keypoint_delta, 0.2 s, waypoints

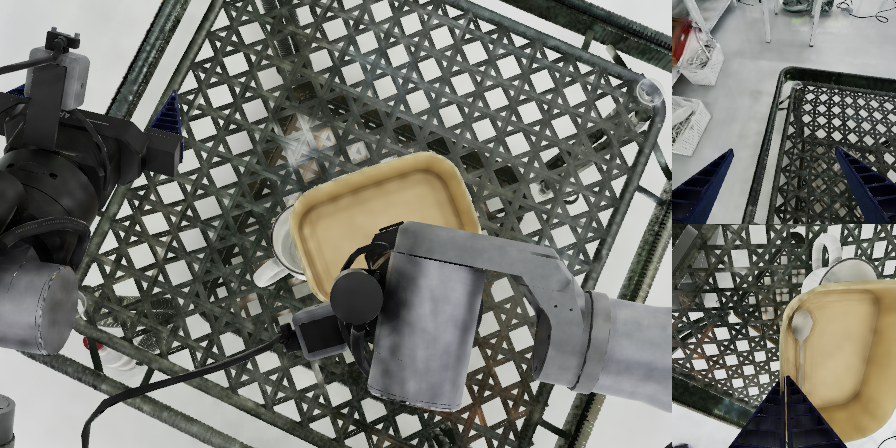R 66 982 118, -6 99 14, -33 -15 93, 4. L -201 911 294, 21 57 79, 97 -2 -24, 103. Camera 1118, 0 98 18, 100 0 0

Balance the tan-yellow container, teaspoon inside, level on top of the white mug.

R485498501498500505500502496
